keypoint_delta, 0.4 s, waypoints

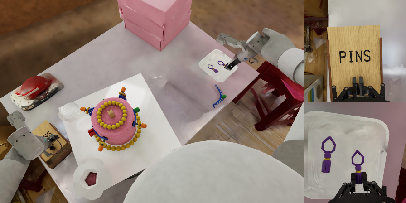R 387 876 602, -13 95 27, 63 -13 76, 14. L -421 840 190, -22 95 21, 68 0 74, 5. Camera 897, 0 91 42, 100 0 0

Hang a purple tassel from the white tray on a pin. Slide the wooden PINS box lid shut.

R498500500511498509495501490 L512501486499502495505502502
